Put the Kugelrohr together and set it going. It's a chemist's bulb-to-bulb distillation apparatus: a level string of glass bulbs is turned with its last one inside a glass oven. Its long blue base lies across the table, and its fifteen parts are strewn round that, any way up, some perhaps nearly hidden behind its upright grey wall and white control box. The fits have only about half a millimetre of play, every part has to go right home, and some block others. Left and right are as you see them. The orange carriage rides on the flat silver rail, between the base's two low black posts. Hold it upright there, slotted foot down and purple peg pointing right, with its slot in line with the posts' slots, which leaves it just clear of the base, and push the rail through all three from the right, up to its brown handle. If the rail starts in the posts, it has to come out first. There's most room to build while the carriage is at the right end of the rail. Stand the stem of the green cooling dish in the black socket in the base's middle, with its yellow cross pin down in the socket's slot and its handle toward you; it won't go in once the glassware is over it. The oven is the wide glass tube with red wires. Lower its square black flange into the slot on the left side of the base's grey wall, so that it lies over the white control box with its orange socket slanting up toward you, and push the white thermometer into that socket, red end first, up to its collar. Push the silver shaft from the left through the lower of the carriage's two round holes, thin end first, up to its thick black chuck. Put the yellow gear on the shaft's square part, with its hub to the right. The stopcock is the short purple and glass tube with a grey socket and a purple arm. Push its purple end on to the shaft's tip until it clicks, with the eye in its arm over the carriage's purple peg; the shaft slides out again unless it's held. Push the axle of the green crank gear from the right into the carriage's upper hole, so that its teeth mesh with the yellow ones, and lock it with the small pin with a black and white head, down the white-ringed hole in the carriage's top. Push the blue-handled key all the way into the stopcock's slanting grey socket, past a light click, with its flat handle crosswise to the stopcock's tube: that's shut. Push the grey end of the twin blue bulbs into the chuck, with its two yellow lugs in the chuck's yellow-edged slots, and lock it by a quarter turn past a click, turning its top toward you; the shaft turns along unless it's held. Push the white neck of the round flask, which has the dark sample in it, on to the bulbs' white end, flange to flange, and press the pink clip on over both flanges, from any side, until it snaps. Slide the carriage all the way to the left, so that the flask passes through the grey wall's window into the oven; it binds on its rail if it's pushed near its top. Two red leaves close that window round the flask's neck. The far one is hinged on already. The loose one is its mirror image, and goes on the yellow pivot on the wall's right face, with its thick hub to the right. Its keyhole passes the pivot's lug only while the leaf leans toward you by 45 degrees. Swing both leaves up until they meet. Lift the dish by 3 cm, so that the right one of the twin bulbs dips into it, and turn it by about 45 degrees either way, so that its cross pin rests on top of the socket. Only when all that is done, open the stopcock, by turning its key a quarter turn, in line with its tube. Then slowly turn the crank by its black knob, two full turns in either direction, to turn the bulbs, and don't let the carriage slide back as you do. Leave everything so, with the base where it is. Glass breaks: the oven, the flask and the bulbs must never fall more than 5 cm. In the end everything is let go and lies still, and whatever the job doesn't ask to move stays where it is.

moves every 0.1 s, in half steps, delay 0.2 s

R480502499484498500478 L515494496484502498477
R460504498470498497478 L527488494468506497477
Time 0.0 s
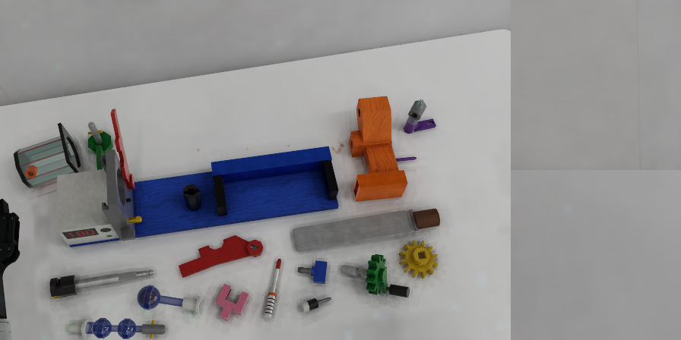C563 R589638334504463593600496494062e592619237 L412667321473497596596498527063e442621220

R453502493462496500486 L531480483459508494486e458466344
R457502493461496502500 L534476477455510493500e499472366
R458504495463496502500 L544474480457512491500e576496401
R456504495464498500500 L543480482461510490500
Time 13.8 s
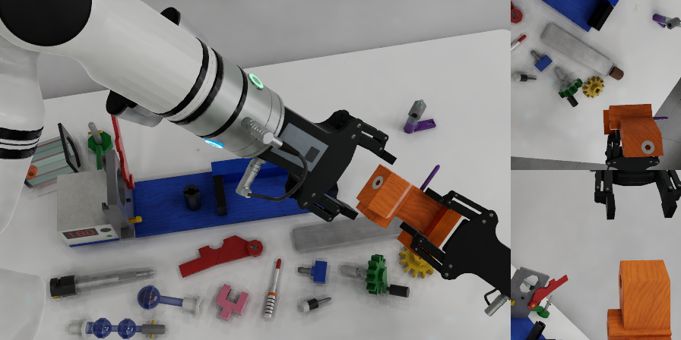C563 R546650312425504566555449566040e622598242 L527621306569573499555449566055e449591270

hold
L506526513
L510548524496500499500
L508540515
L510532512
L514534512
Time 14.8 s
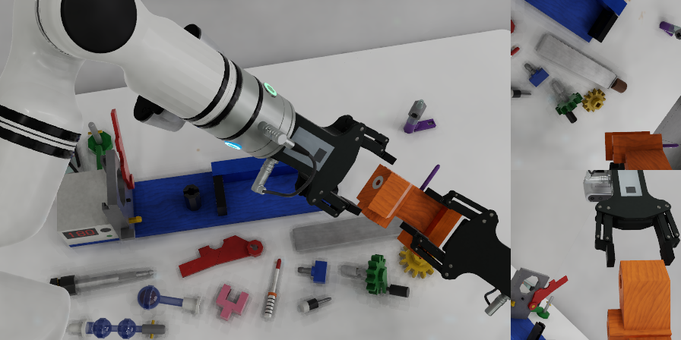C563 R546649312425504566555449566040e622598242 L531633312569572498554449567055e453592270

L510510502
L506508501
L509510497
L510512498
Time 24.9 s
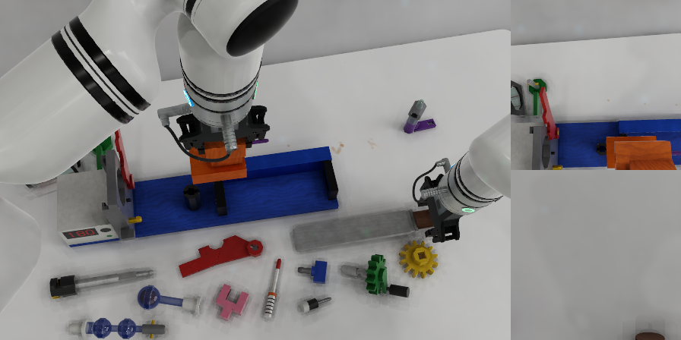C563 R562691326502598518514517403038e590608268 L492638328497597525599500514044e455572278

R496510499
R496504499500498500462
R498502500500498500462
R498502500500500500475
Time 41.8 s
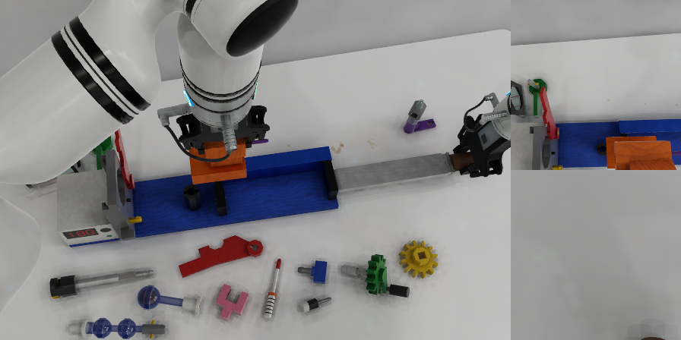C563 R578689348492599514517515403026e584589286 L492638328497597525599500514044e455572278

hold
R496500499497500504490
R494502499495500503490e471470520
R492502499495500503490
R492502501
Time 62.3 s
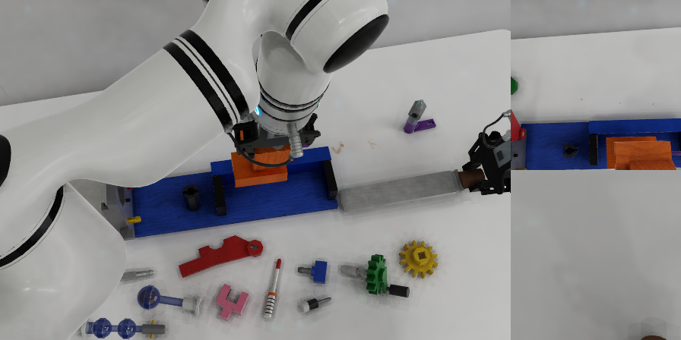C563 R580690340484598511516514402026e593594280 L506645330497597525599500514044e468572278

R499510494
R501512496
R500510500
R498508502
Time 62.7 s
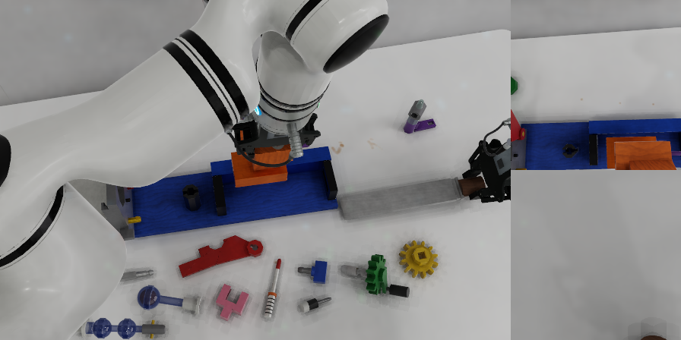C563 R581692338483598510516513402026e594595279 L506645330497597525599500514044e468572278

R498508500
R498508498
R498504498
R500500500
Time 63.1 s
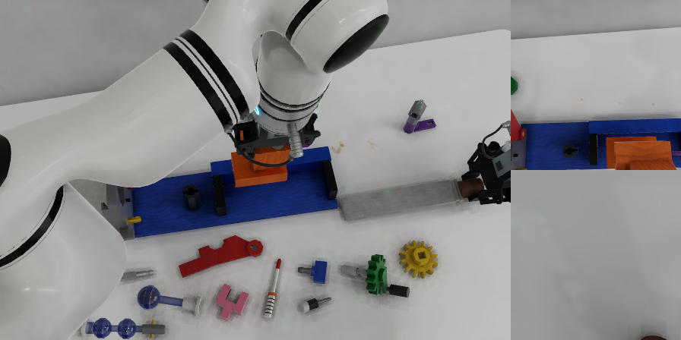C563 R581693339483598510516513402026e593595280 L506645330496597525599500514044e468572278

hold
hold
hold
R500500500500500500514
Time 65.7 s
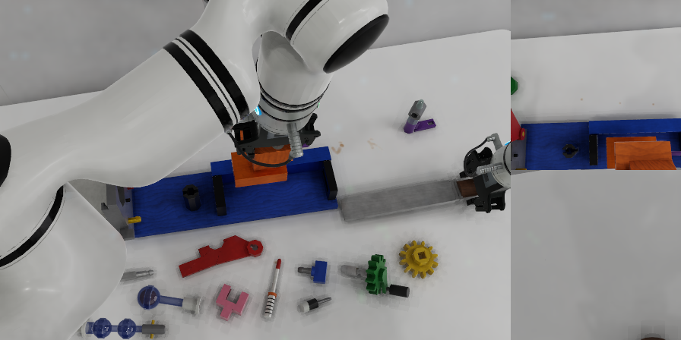C563 R581694339501597526516526405035e597605268 L506645330496597525599500514044e468572278

R500502500500500500475
R500500498500500500475
R500500498500500500475
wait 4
R499488504
R499476508
R496478524501502504490
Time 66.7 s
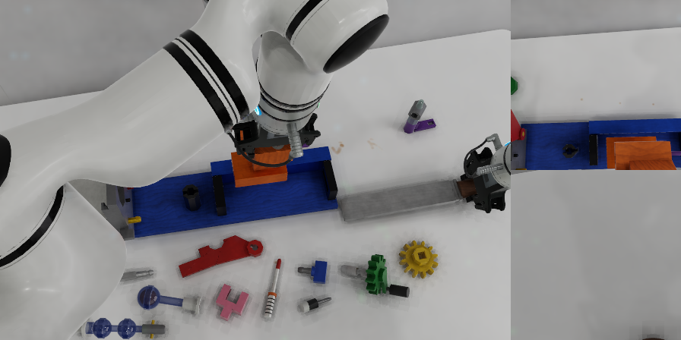C563 R581694339501597526516525405026e597605268 L506645330496597525599500514044e468572278

R497488534
R499494532
R499494522500500502490
R497494520
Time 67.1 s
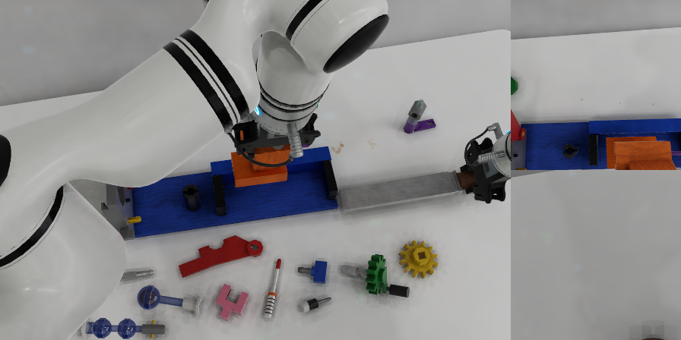C563 R580692342500597525515525404026e596603271 L506645330496597525599500514044e468572278

R499494520502502502490
R497494522
R499494520501502504490
R499494520
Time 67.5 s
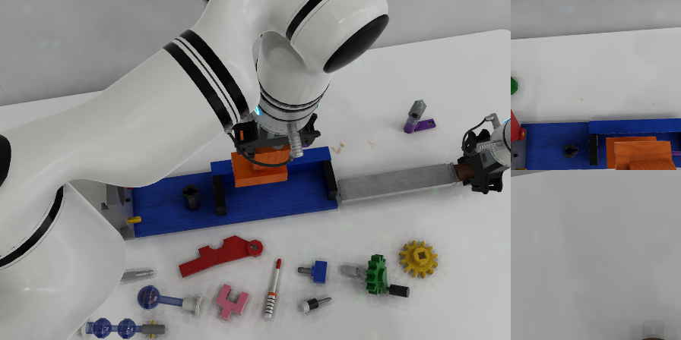C563 R580691345499597525515525404026e594601274 L506645330496597525599500514044e468572278

R501494520
R498496514
R499496508
R499496506
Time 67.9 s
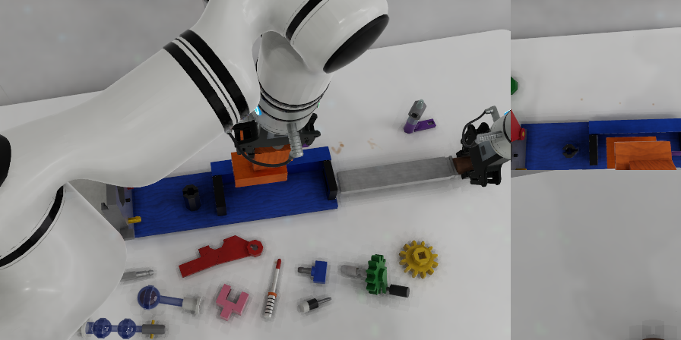C563 R579691347497597525514525404026e592599276 L506645330496597525599500514044e468572278

R501496506
R499496506
R499496506
R499496504
R501498504
R500498502
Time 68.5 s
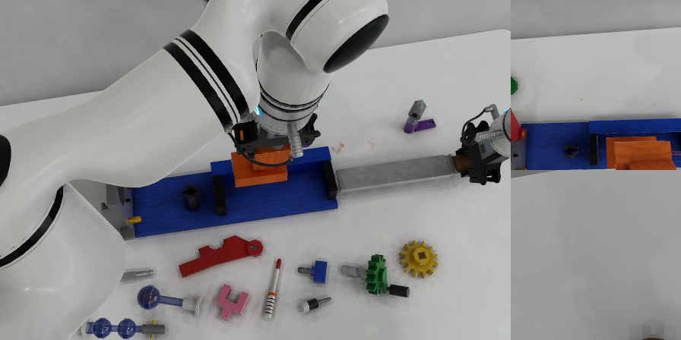C563 R579691348497597525514525404026e592599277 L506645330496597525599500514044e468572278

hold
hold
hold
hold
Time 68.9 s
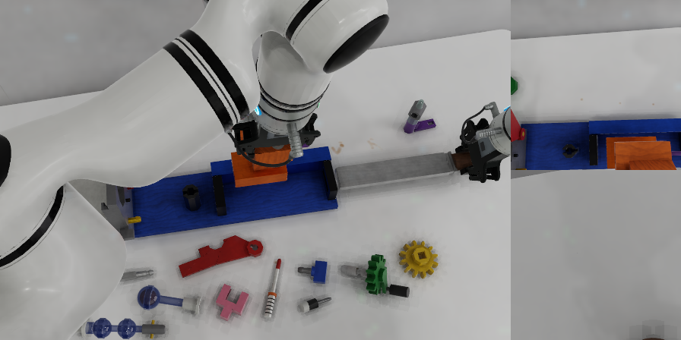C563 R579690349497597526514526404026e592599277 L506645330496597525599500514044e468572278

R498500498
R496498499
R494498499
R492498499
R494498499
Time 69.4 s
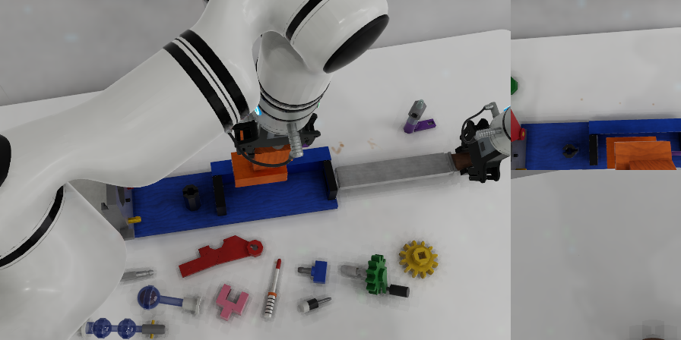C563 R579690348497597526513526404026e592599277 L506645330496597525599500514044e468572278

R496500497
R496502497
hold
R490502498
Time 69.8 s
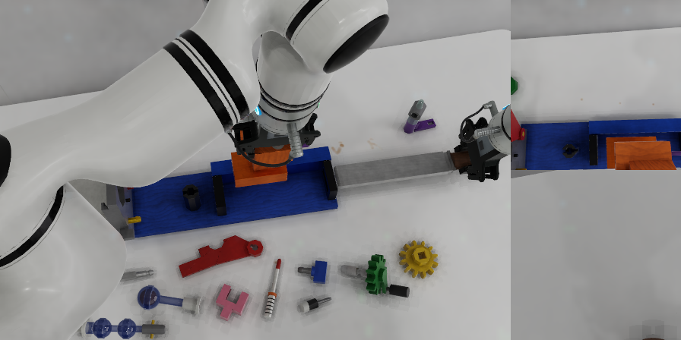C563 R578690348497597526513526404026e592599277 L506645330496597525599500514044e468572278

R484500498
R488500498
R488500498
R486500498500498502490
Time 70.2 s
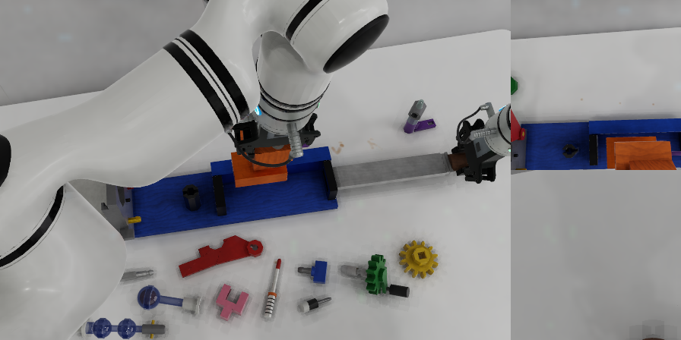C563 R577690348497597525513526404026e592599276 L506645330496597525599500514044e468572278

R486500500
R486500500
R482500497
R484500498
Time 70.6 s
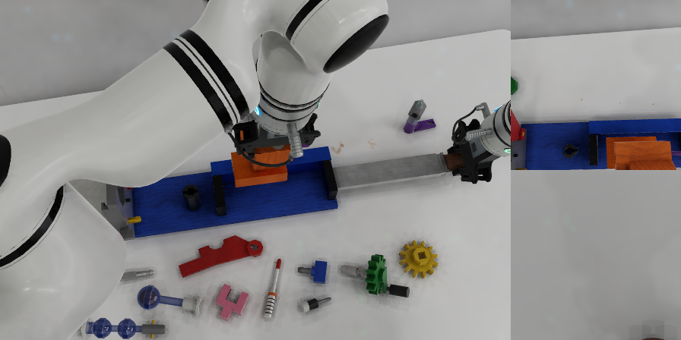C563 R575690348497597525514526404026e591600276 L506645330496597525599500514044e468572278

R482500499
R482500499
R484500500
R484500500
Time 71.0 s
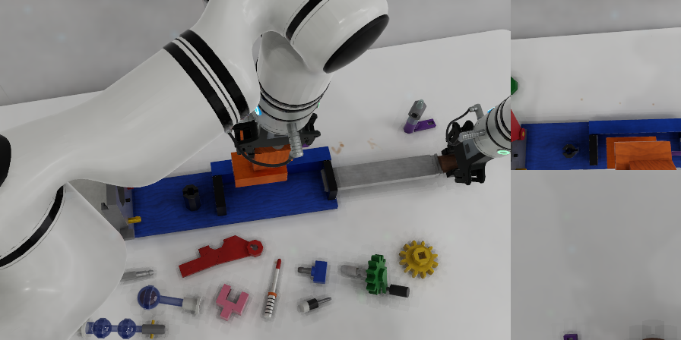C563 R573690347497597525514525404026e590600277 L506645330496597525599500514044e468572278

R482498497
R482498497
R482500499
R482500499
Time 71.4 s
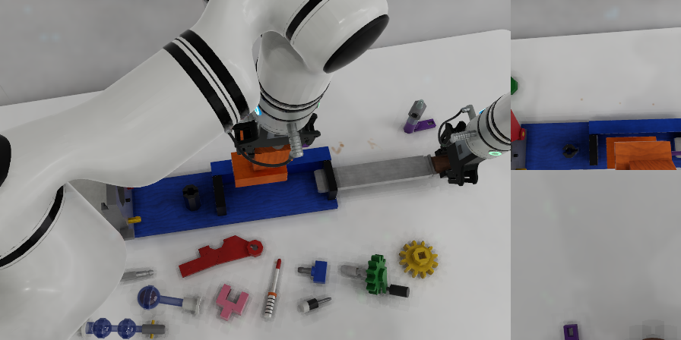C563 R571690347497597525514525404026e589600277 L506645330496597525599500514044e468572278

R484500498
R486500498
R482500499
R484500500
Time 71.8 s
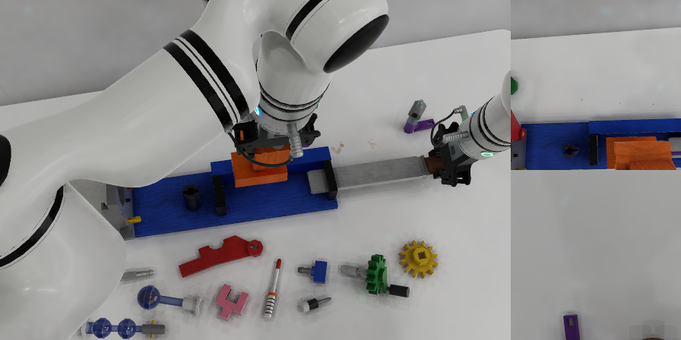C563 R568690347497597525514525404026e588601277 L506645330496597525599500514044e468572278

R482500497
R482500497
R482500499
R484500500
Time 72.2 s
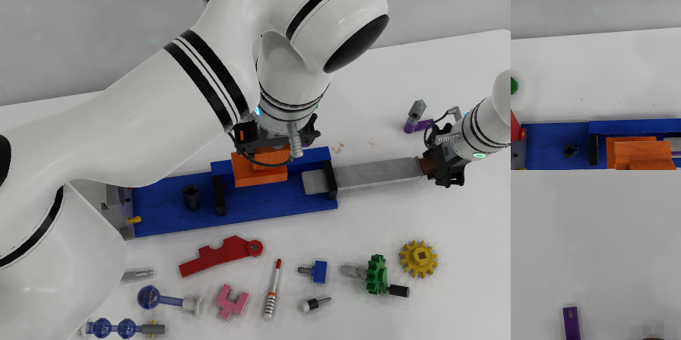C563 R566690346497597525513525404026e587601277 L506645330496597525599500514044e468572278

R482500497
R484500498
R484500500
R482500499
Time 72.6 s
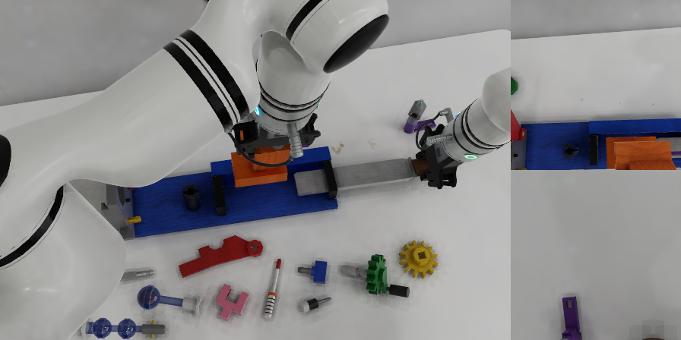C563 R563690346497597525513525404026e586601277 L506645330496597525599500514044e468572278

R484500498
R484500498
R482500499
R482500499
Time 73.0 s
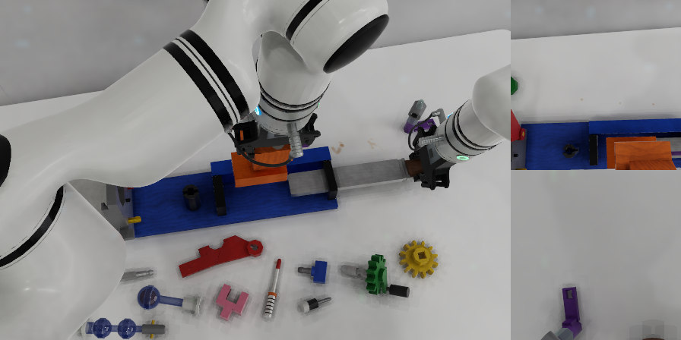C563 R561690346497597525514525404026e585601277 L506645330496597525599500514044e468572278

R484500498
R482500497
R482500497
R486500498
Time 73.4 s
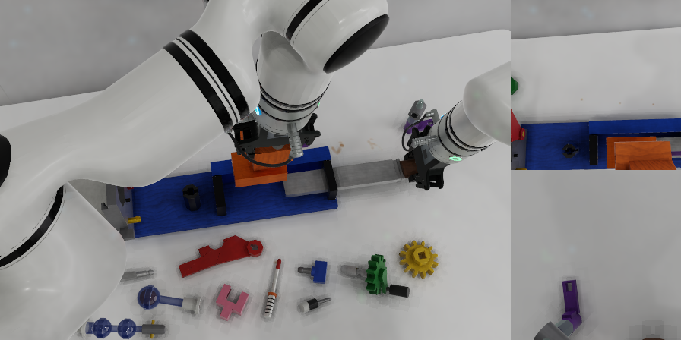C563 R559690345497597525514525404026e584601277 L506645330496597525599500514044e468572278

R492500501
R494500501
R494500499
R494500499
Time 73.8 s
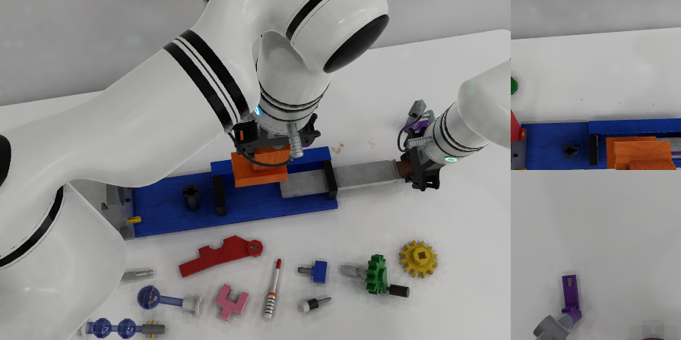C563 R558690345497597525514525404026e583602277 L506645330496597525599500514044e468572278

R496500499
hold
hold
L492516499
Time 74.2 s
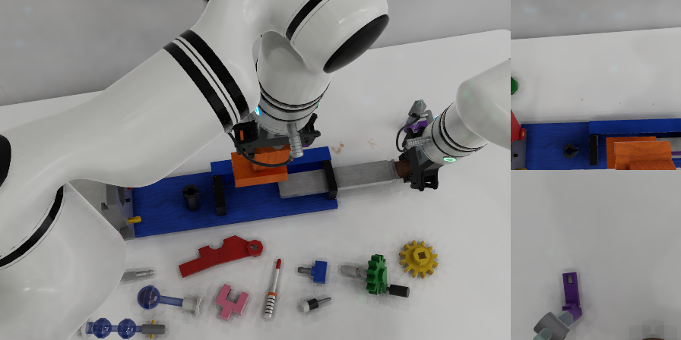C563 R557690345496597525514526404026e583602277 L506645330496597525599500514044e468573278

L486530498
L482534497
L486526498
L490516498
L496516499
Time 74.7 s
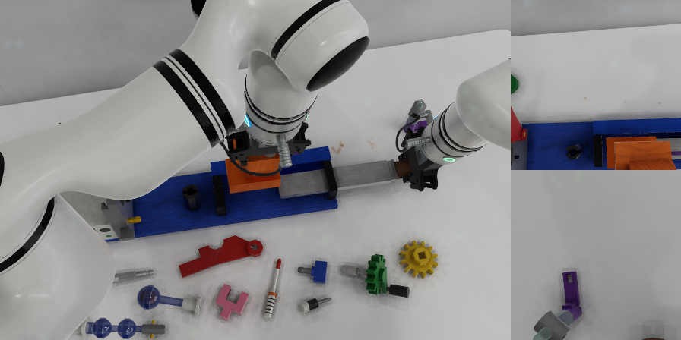C563 R557690345496597525514526404026e583602277 L503650330496597525599500514044e466575277

L500516500
L500516498
L498516500
L498516500
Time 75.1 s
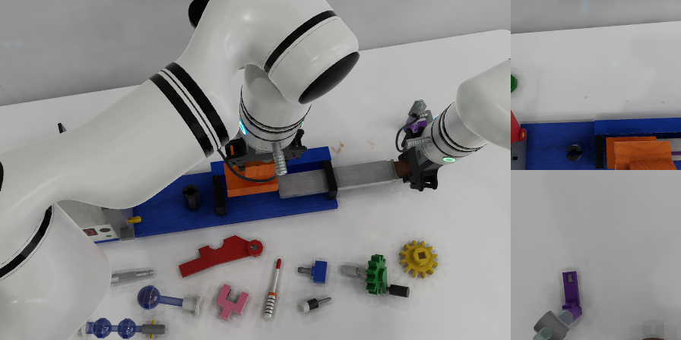C563 R557690345496597525514526404026e583602277 L503653329497597525599500514044e465577277

L500514500
L500508500
hold
hold
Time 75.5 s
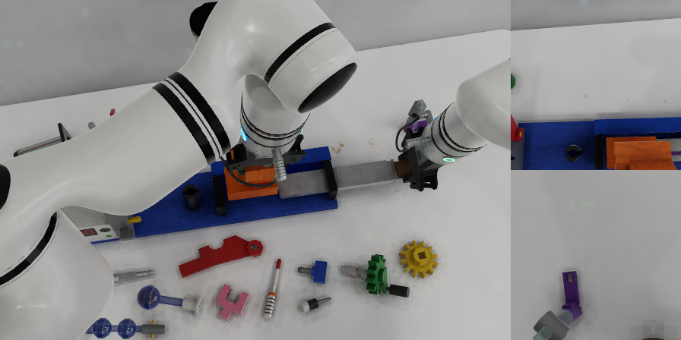C563 R557690345496597525514526404026e583602277 L503655329497597525599500514044e465579277

hold
R500502500502500502490 L498508498502498500490
R500502502503500505490 L496512497
L499514496
L500514498
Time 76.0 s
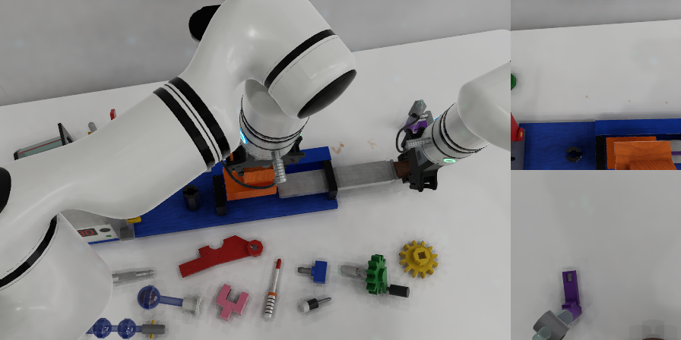C563 R557690345495596526514526405026e583602277 L503657329496597525599500515044e465579276

L502510498
L502512500
L500514502
L500512498
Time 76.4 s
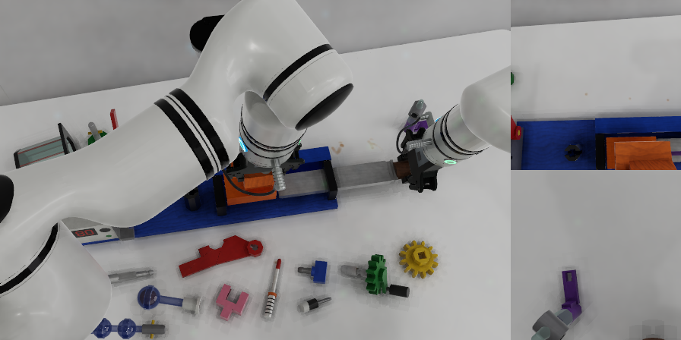C563 R557690345495596526514527405026e584602276 L503659329496597526599500515044e465581276

L500510498
L500512500e498494502
L500510500e497492504
L498506502
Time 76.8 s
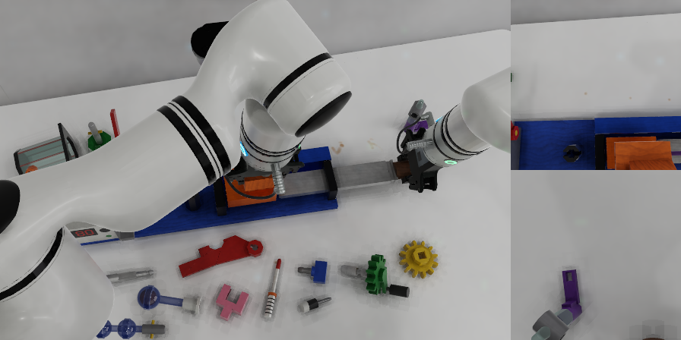C563 R557690345494596526514527405026e584603276 L503662329496597526599500515044e465582276

L497508504
L496506499
hold
hold
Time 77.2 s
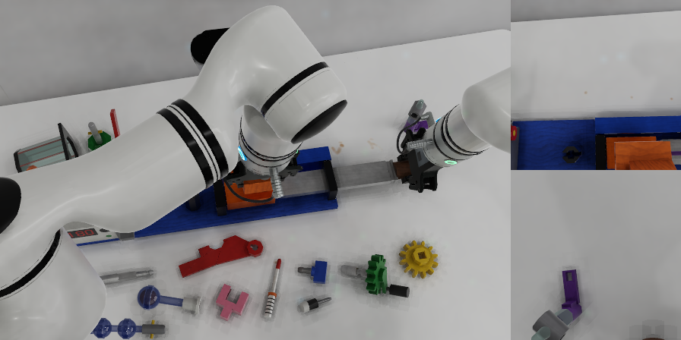C563 R557690345494596526514527405026e584603276 L502663329496597526599500515044e465581276

hold
hold
hold
L500498500500500502490
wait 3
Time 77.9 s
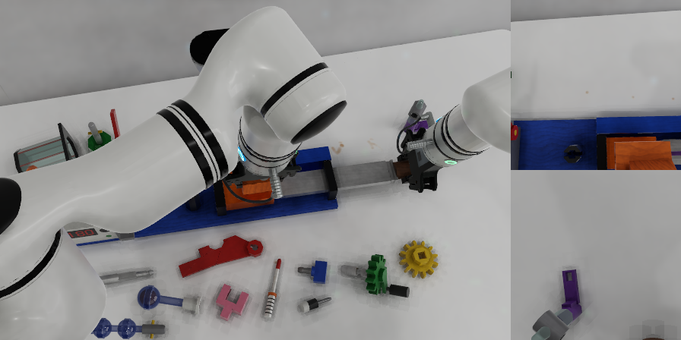C563 R557690345494596526514527405026e584603276 L502663329496597526599500515044e465582276

hold
R494500499 L502500500500500500506
R488500498
R484500498
R480500497
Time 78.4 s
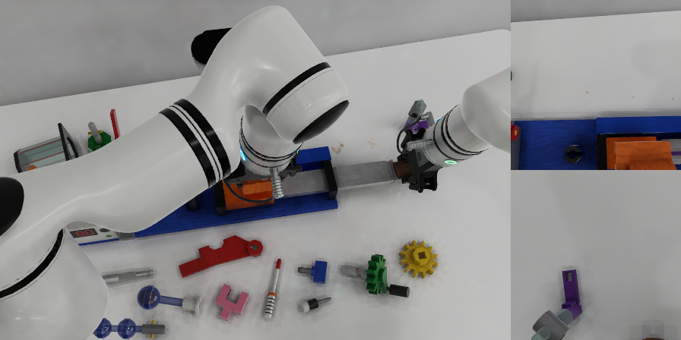C563 R557690345494596527513527405026e584603276 L502663329496597526599500515044e465581276

R482500497
R484500498
R484500498
R484500498
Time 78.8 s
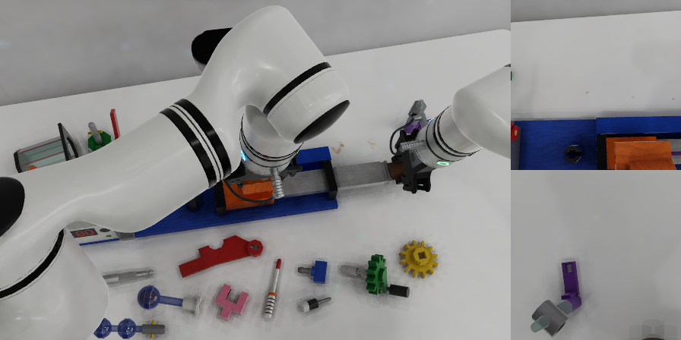C563 R554690345494596527513527405026e583603276 L502663329496597526599501515044e465581276

R480500497
R476500496 Le497488504
R478500497 Le497488504
R486500498e503494505
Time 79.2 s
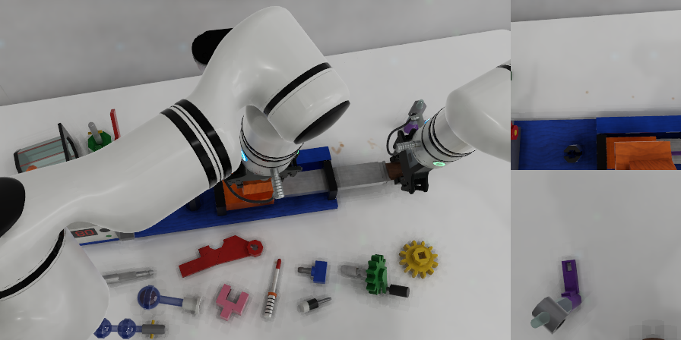C563 R553690345495596527513527405026e582603276 L502664329495597525599501515044e465581276

R492500499e505494505
hold
hold
R494500499
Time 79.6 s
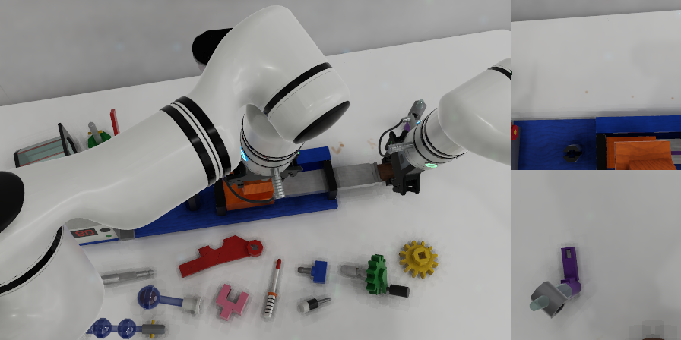C563 R551690344494596527513527405026e582602277 L502663329496597525599500515044e465580276

R488500498
R486500498
R482500497
R478500497
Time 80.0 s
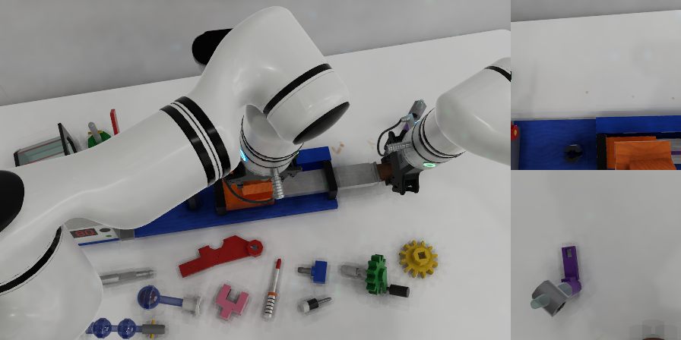C563 R550690344495596527513527405026e581602277 L502664329496597525599501515044e465580276

R478500497
R480502497
R478502497
R478500497
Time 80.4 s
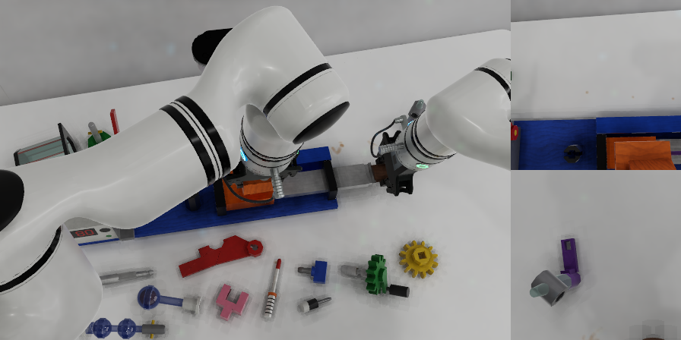C563 R548690344495596527513527405026e580602277 L502663329496597525599501515044e465580276

R480500497e497492508
R478500497e497492508
R478500497 Le499488504
R476500496 Le497488504
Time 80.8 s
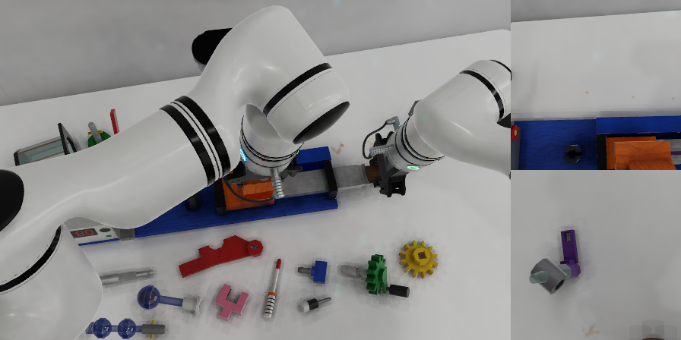C563 R546690344496596527513527405026e578601278 L502663329496597525599501515044e465580276

R470500495
R472500496
R472500496
R470500495
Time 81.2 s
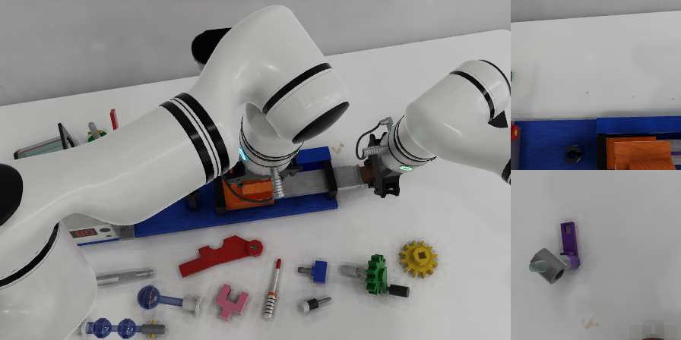C563 R544690343496596527513527405026e577601279 L502663329496597526599501515044e465579277

R470500495
R468500495
R466500495e493490509
R470500495e497490508
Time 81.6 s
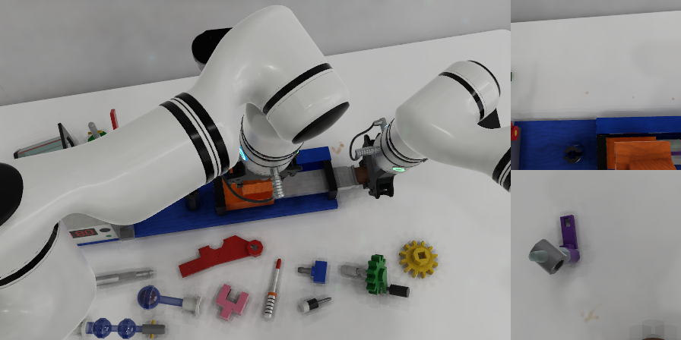C563 R542690343497596527513527405026e576601279 L502663329495597526599501515044e465579277

R500500500500500500490
R500500500500500500490
hold
hold
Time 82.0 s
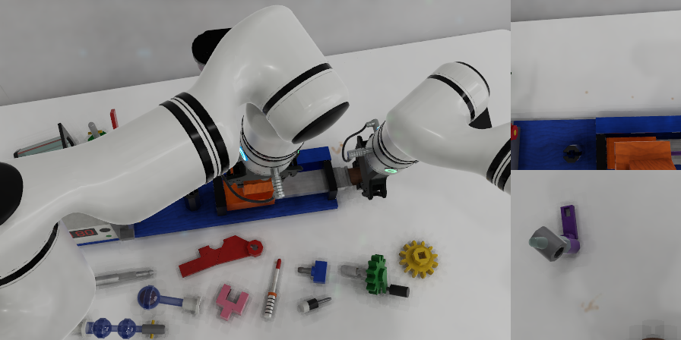C563 R540690343496596527514527405026e575599280 L502663329496597525599500515044e465578277

R492500497500500502490
R486502496499498504490
R486502496
R486500496
R483500495
R481500495499500504490
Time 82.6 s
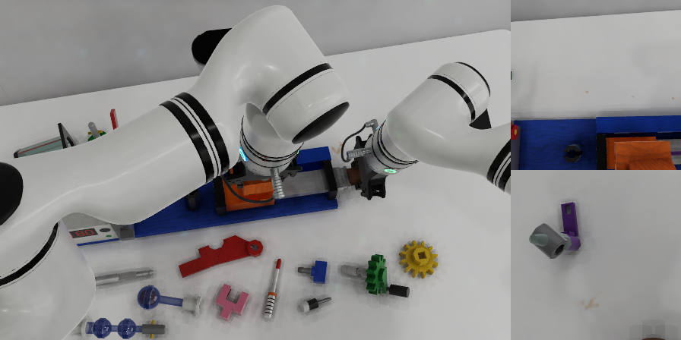C563 R539690343495596527514527405026e575600280 L502663329496597525599501515044e465578277

R479500495
R475500494
R471500493e493490507
R469500493e493490509
